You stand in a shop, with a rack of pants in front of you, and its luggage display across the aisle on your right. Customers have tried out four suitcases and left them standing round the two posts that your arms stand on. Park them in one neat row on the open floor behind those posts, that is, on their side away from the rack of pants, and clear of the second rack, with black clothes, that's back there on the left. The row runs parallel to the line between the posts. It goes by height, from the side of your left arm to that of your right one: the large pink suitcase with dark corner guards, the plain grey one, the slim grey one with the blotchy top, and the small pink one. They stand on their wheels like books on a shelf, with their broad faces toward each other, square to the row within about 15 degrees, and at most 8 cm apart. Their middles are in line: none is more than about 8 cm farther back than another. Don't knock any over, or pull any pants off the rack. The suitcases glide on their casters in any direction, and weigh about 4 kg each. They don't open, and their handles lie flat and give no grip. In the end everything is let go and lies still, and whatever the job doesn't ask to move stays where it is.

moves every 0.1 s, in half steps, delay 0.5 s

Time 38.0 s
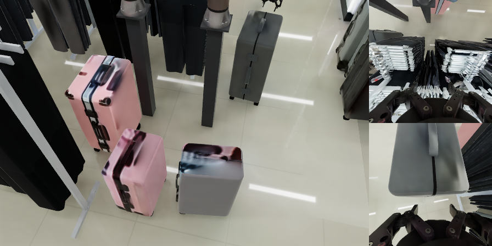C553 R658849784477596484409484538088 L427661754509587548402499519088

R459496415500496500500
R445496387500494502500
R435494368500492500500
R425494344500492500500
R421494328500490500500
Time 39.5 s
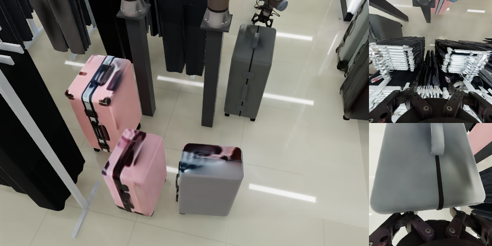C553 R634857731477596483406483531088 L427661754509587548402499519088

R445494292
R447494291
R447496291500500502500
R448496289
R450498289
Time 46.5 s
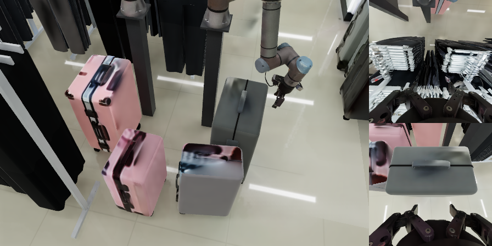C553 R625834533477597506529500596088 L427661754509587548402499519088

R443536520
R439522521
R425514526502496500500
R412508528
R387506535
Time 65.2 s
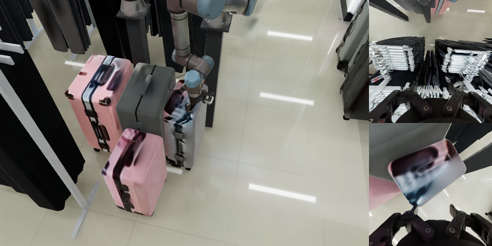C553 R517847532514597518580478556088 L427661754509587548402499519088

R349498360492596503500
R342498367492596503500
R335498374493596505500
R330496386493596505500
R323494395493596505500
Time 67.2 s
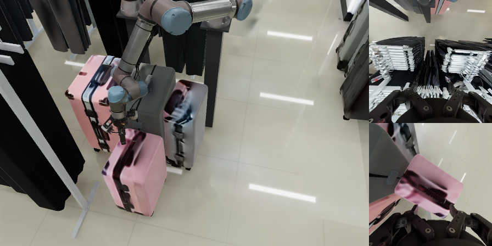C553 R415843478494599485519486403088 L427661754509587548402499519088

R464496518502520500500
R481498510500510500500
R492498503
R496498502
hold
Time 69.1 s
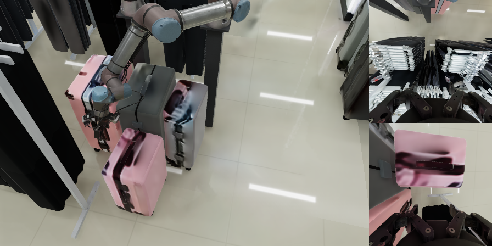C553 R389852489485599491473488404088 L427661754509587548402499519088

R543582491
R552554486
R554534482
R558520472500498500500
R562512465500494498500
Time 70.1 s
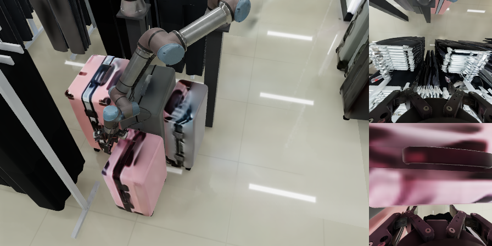C553 R395884487485599492471488405088 L427661754509587548402499519088

R626498398503472494500
R630498400503472494500
R632496402503472494500
R637498407502472496500
R641498413503470494500
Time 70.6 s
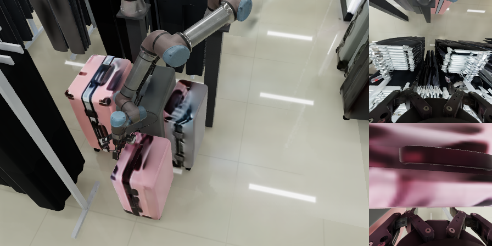C553 R409885477488599491478489403088 L427661754509587548402499519088

R646498420502470496500
R647496426503470494500
R652496435503472494500
R656496441503472494500
R661496452503472494500
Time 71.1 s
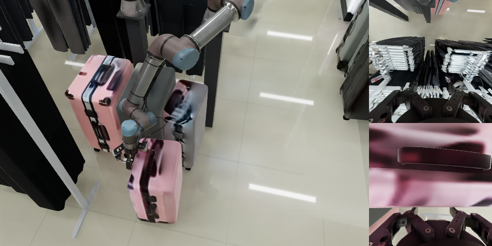C553 R428885463492599491492490401088 L427661754509587548402499519088

R664496460502474496500
R666496473502474496500
R669496481502476496500
R672496496503478494500
R672496506503480494500
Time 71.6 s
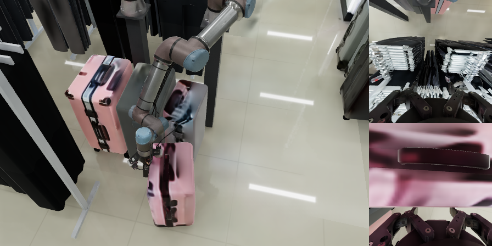C553 R450885452496600492506492401087 L427661754509587548402499519088

R673496520505482494500
R674496530505484494500
R672496542505488494500
R671496552504492496500
R668496562504496496500
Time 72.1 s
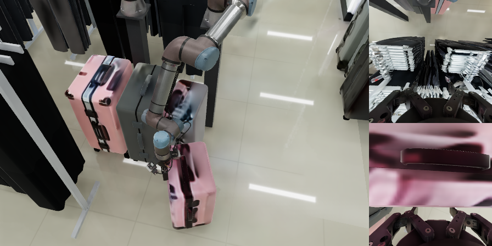C553 R475885449499600493519493402087 L427661754509587548402499519088

R665496569504500496500
R657496574504504496500
R650496576503506494500
R637496572502508496500
R625496569502510496500
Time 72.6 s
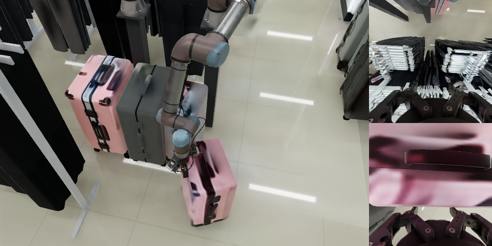C553 R500885453503600495526495404087 L427661754509587548402499519088

R608496561502510496500
R595496553502510496500
R577496545502510498500
R564496536500508498500
R547496528500508498500
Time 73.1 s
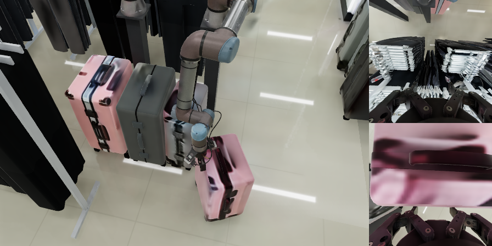C553 R524885464505600497524496403087 L427661754509587548402499519088

R536496518
R523496511
R513496506
R508496503
R504496500
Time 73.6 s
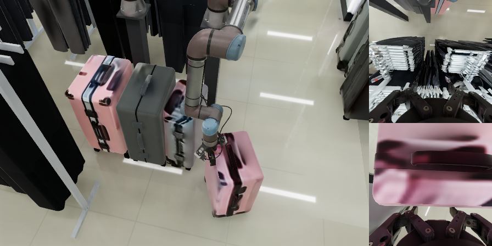C553 R537885472506600498518497402087 L427661754509587548402499519088

R504498498
R502498498
hold
hold
hold
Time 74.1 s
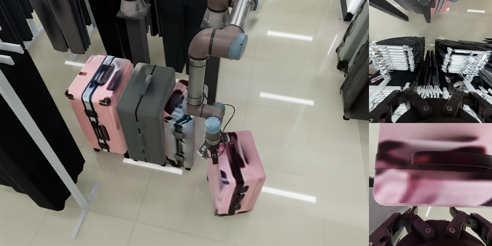C553 R540885474507600498516497401087 L427661754509587548402499519088

hold
R494488499
R490474499
R478440496500498500500
R469408492500496502500
R478374485500490502500
R490348479500484502500
R514334463500468504500
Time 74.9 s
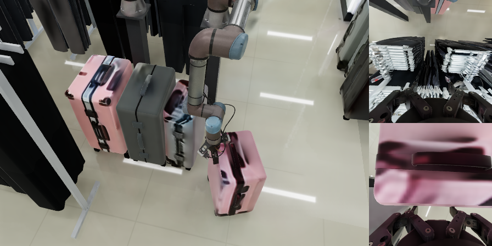C553 R541884474507600498516496401087 L427661754509587548402499519088

R536326448499454506500
R561348426497434510500
R575372410497420512500
R588412395495408511500
R596442384493400511500
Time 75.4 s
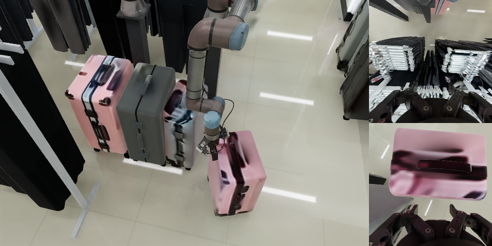C553 R538869472506600498520496402087 L427661754509587548402499519088

R600464381491396511500
R603478377489394511500
R604490381489392509500
R604492381487392509500
R604488381487392507500
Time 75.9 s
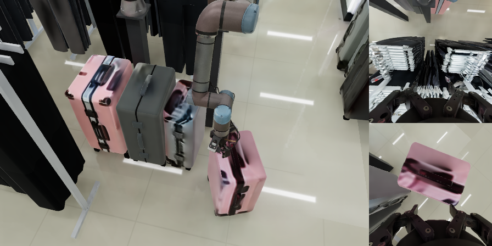C553 R547848461503600498552497415087 L427661754509587548402499519088

R604486381485392504500
R597484390488402503500
R590484400488410503500
R569486421492430501500
R553490442494446501500
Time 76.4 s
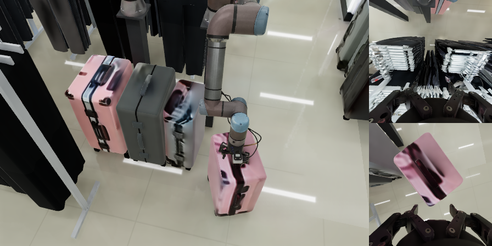C553 R562844441500600492590496456087 L427661754509587548402499519088

R534496464496464500500
R520500480498480500500
R511504491500490500500
R506506499
R502506502
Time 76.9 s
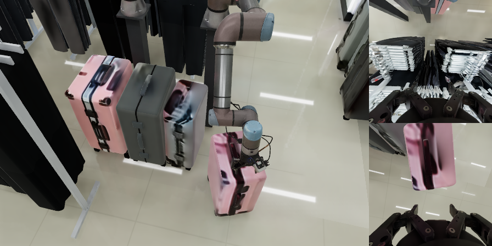C553 R576841425504599486600496504087 L427661754509587548402499519088

R502508504
R500506504
R500506502
hold
hold
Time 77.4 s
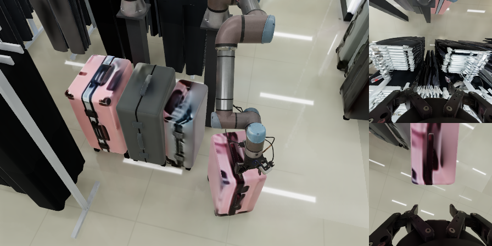C553 R579840421506599485599497515087 L427661754509587548402499519088

hold
hold
hold
R498514500
R496528500
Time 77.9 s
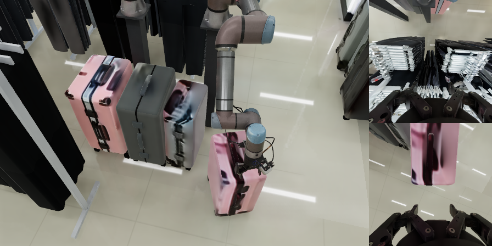C553 R579840422506599486599497516087 L427661754509587548402499519088

R492572499
R488612497
R486648496
R484672498
R488672499
R490668501
R493648509
R494630517
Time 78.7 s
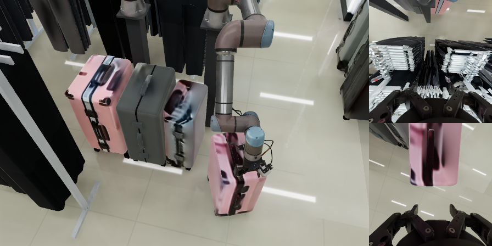C553 R579848422506599486599497516087 L427661754509587548402499519088

R492600533
R491574543
R488546551
R488528555
R481516558500504500500
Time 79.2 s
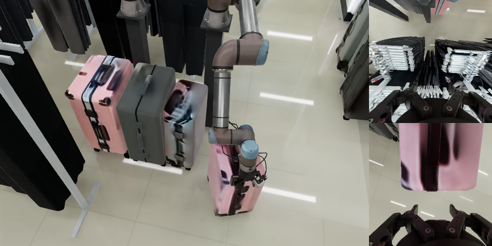C553 R577873421505599486599497516087 L427661754509587548402499519088

R476500554500506500500
R464496566502510502500
R455496579506512503500
R440494602508516503500
R430494621510518503500
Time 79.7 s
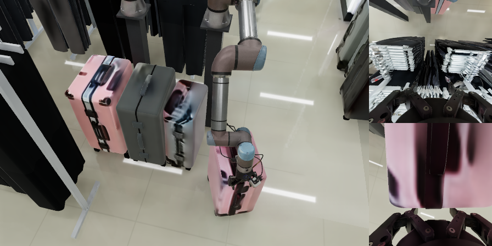C553 R576884428505599486599497516087 L427661754509587548402499519088

R421494642510522501500
R418494658512524501500
R416494668512526501500
R417492676512528501500
R421492676512528501500
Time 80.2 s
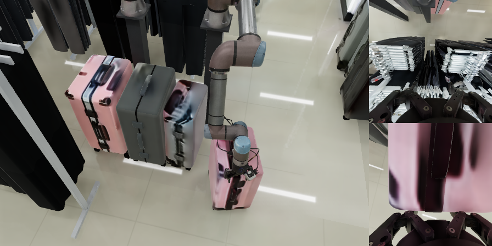C553 R571885440504599488599497510087 L427661754509587548402499519088

R426492675512528501500
R434492668512526499500
R440492658512524499500
R449494643510522499500
R457494632508520499500
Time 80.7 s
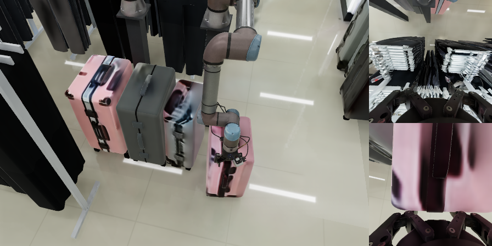C553 R559885463502600494600498498087 L427661754509587548402499519088

R465494615508518499500
R472494602506516499500
R479494582506512501500
R482494568504510500500
R486494551502508500500
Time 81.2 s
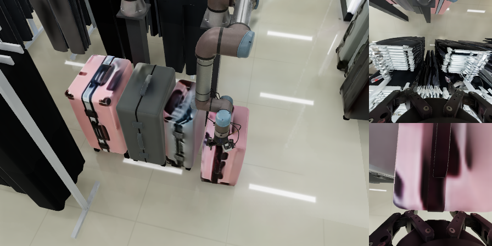C553 R549885488502600500599498484087 L427661754509587548402499519088

R490496535502506500500
R494496521
R495496511
R497496506
R498496502
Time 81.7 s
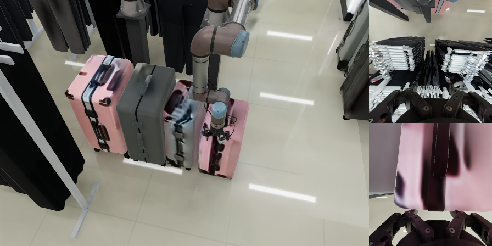C553 R545885504502600503597499477087 L427661754509587548402499519088

R498496500
R498496498
R498496498
R498498498
hold
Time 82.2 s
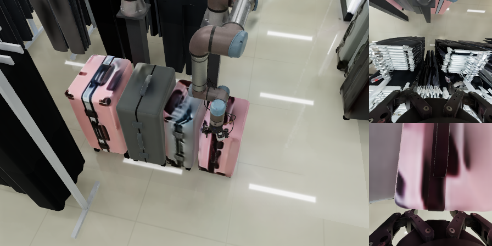C553 R544884507502600504597499475087 L427661754509587548402499519088

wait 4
R498488496
R497476492
R494440479
R493410471
R493374473
R496348479
R497316488
R501292494
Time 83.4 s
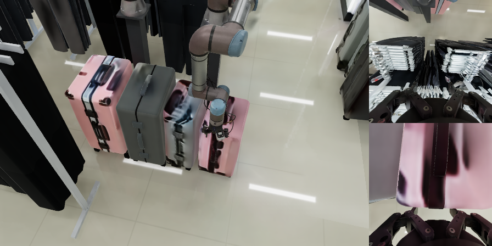C553 R544883507502600504597499475087 L427661754509587548402499519088

R502274500500496500500
R502264502502494500500
R504258504502490498500
R504256504504488498500
R504256504504482498500
